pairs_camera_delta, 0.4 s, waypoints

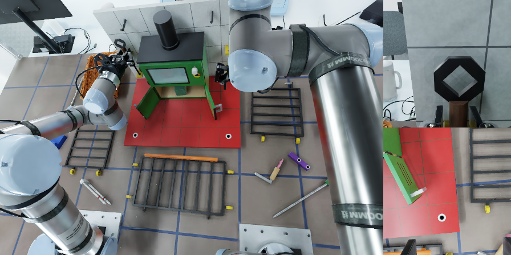R 151 -123 638, 15 36 92, 98 8 -19, 88. L -281 -319 863, 13 -79 61, 98 1 -19, 31. Camera 895, -16 -38 -91

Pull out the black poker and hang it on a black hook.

L: position x=-2 y=-5 z=-10 rotation rx=+0.1 ry=+0.1 rz=+0.0 grip=-31
